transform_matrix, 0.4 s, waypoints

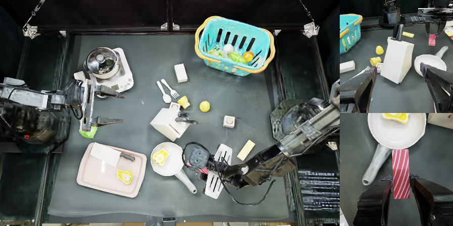R -159 -98 83, 19 46 -87, 93 -38 0, 23. L 9 149 189, -2 -97 -22, -100 3 -5, 68. Camera -261 -1 903, 33 0 -94, 0 -100 0
right matrix: 0.325 0.927 0.188 -0.159 0.806 -0.376 0.457 -0.098 0.494 0.003 -0.869 0.083; gripper: 0.023
left matrix: -0.055 -0.998 -0.021 0.009 -0.223 0.033 -0.974 0.149 0.973 -0.049 -0.224 0.189; gripper: 0.068

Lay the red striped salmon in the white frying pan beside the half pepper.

right matrix: 0.325 0.929 0.177 -0.163 0.801 -0.370 0.470 -0.094 0.502 -0.011 -0.865 0.089; gripper: 0.000
left matrix: -0.056 -0.998 -0.022 0.009 -0.220 0.034 -0.975 0.149 0.974 -0.050 -0.222 0.189
